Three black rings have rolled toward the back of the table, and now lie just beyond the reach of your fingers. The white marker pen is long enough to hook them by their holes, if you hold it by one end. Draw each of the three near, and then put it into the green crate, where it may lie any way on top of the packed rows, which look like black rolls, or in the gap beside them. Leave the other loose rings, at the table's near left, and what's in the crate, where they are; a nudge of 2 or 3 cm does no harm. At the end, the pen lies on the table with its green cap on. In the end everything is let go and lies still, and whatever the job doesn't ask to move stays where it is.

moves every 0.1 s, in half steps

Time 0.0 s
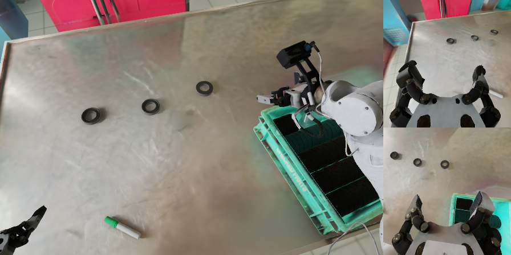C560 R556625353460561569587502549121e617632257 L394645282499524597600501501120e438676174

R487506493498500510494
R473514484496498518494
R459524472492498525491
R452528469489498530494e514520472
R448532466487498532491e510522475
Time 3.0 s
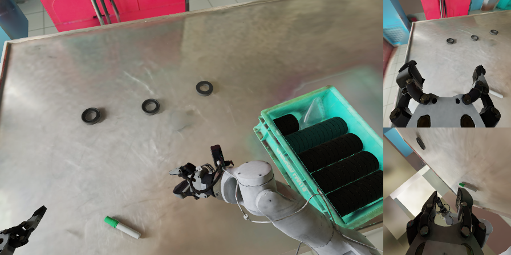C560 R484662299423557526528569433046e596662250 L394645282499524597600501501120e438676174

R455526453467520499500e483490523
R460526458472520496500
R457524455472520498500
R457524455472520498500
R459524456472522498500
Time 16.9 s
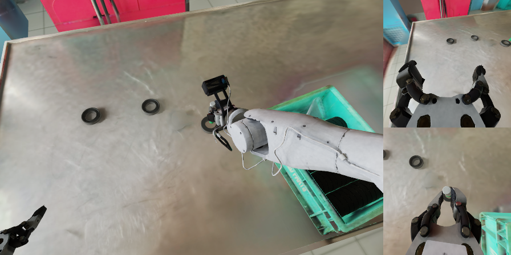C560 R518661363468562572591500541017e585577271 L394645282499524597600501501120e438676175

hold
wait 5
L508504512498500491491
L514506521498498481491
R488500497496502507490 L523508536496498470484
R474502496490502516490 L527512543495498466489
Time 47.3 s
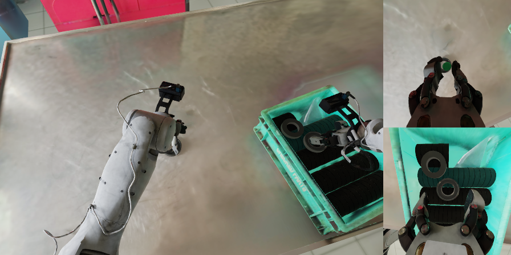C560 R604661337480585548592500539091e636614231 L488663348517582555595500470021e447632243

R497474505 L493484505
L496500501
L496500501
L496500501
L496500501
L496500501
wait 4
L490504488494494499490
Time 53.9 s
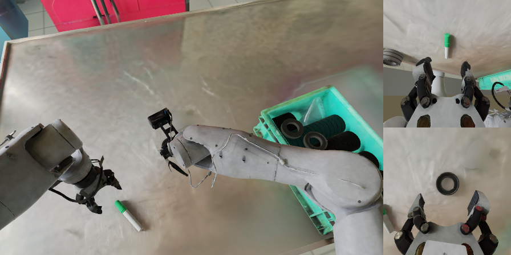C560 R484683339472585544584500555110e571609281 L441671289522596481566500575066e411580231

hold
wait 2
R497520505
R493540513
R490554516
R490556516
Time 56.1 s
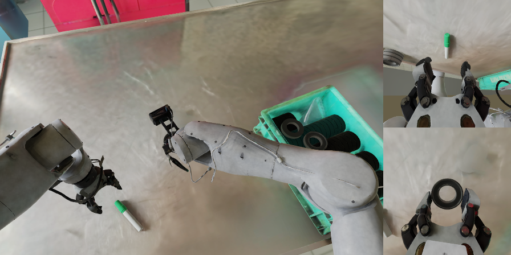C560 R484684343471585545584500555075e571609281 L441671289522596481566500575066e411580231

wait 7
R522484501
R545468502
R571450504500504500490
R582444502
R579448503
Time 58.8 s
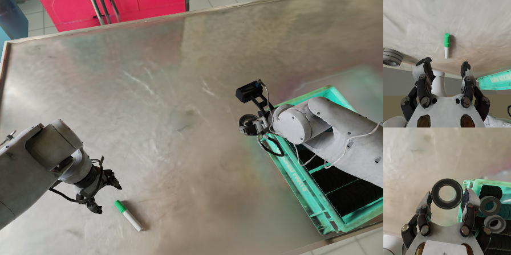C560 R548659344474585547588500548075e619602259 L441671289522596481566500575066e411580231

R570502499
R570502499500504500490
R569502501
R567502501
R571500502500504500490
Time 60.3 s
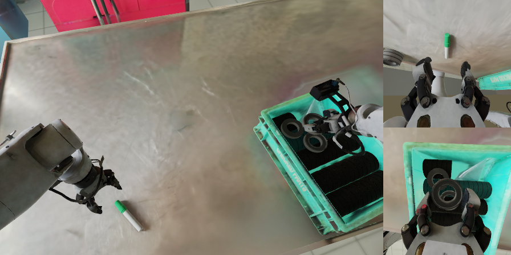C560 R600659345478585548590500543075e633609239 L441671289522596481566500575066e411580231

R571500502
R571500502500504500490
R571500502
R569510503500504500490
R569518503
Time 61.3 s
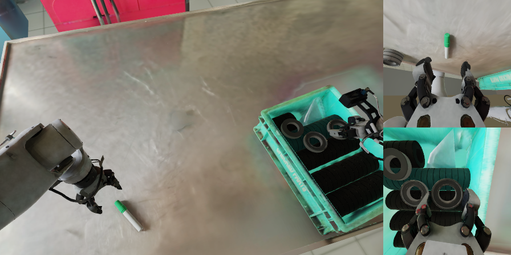C560 R625672347479585549592500539075e634611237 L441671289522596481566500575066e411580231

R501534496
R500516498500500500517
R501508496500500500517
R500504498500500500514
R500504498
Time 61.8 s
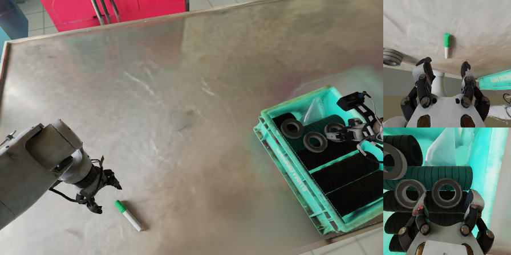C560 R625674346479585549592500538090e634611237 L441671289522596481566500575066e411580231

R500504498
R500504498
R500504498
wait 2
R498482500
R498460500
R499424504
R499402504
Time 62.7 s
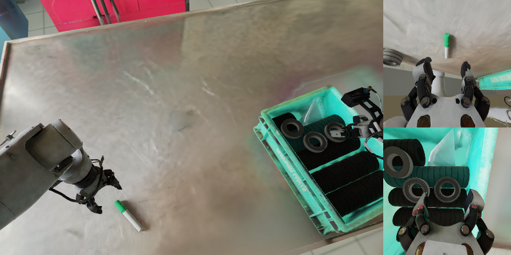C560 R625666345480586548592500539090e634611237 L441671289522596481566500575066e411580231

R500388502504500501518
R501384496504500501518
R501402494504500501511
R501422496
R501460496
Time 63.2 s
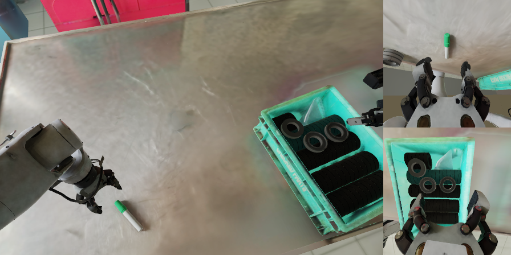C560 R626645344480585549592499539108e634609237 L441671289522596481566500575066e411580231

R500482502
R500496500
hold
hold
hold
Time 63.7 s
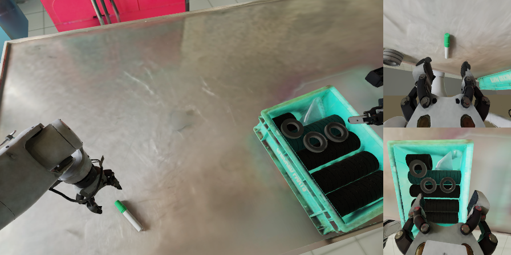C560 R626643344480585549592499539108e634608237 L441671289522596481566500575066e411580231

hold
hold
hold
hold
hold
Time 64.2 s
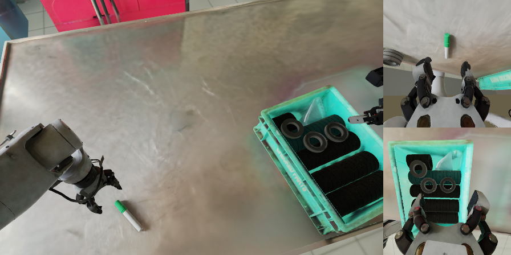C560 R626643344480585549592499539108e634608237 L441671289522596481566500575066e411580231

hold
hold
hold
hold
hold
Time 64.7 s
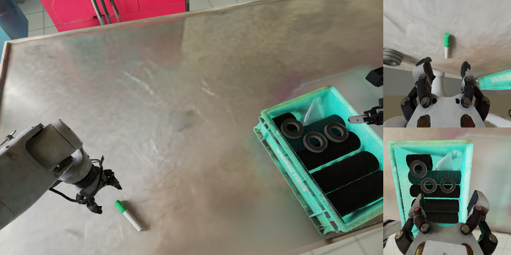C560 R626643344480585549592499539108e634608237 L441671289522596481566500575066e411580231

done
